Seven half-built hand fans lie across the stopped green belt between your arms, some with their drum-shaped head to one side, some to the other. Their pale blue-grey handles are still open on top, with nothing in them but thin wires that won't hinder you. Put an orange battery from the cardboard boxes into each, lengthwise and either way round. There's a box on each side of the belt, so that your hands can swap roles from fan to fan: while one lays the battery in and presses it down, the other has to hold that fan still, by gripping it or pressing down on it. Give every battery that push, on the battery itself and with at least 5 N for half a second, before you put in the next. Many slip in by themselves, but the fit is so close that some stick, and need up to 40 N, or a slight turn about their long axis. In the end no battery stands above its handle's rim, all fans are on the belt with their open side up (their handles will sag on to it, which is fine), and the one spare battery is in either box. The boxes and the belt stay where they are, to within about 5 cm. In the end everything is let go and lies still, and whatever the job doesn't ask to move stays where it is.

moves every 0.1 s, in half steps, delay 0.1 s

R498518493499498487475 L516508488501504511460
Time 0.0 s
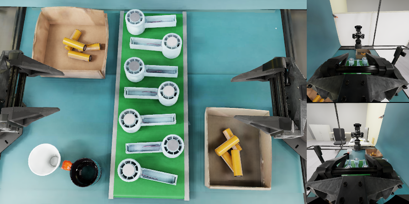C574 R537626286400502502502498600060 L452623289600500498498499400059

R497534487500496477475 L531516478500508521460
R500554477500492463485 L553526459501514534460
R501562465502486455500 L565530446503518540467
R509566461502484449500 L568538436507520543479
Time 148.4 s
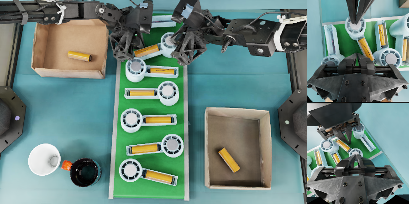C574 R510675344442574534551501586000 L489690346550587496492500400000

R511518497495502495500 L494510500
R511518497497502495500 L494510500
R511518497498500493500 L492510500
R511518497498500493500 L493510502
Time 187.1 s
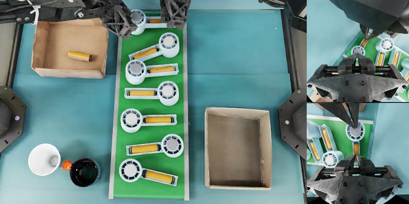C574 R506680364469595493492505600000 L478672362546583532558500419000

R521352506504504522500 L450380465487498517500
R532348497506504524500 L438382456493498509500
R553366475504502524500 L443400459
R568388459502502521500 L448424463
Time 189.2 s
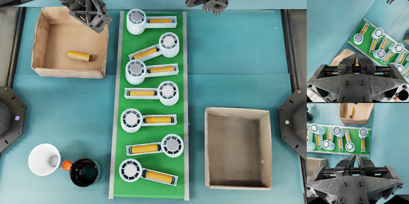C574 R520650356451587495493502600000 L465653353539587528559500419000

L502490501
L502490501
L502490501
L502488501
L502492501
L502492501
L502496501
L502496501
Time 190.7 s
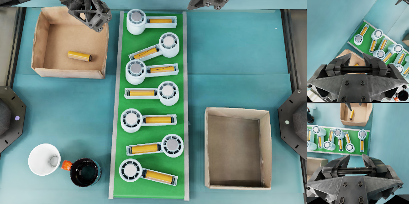C574 R519645357451587495493501600056 L466652353541587529559500419056

R501508502499500498506 L498504499500500500507
R501510502
R499508502
R499508502
R499510502
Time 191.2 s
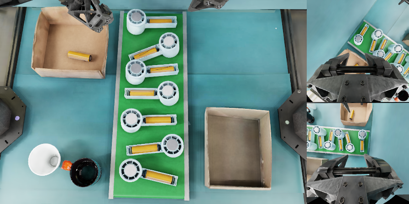C574 R519645357451587495493501600059 L466652353541587529559500419059

R499510502
R499510502
R499510502
R499510502
R499510502
R500508500
R500504500
hold
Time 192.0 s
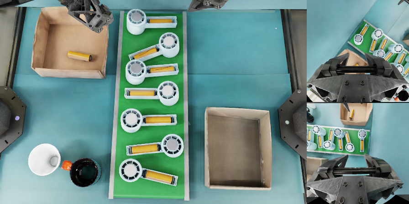C574 R519646357451587495493502600059 L465652353541587529559500419059

hold
hold
hold
hold
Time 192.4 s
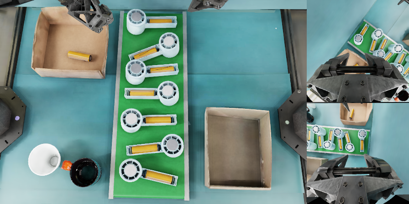C574 R519646357452587495493502600059 L465652353541587529559500419059

hold
hold
hold
hold
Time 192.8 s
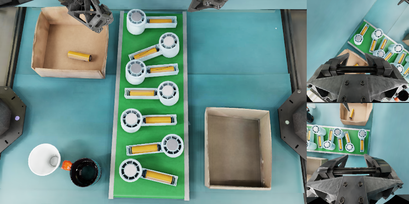C574 R519646357452587495493502600059 L465652353541587529559500419059

hold
hold
hold
hold
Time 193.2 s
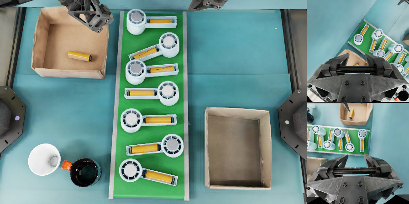C574 R519646357452587495493502600059 L465652353541587529559500419059

done
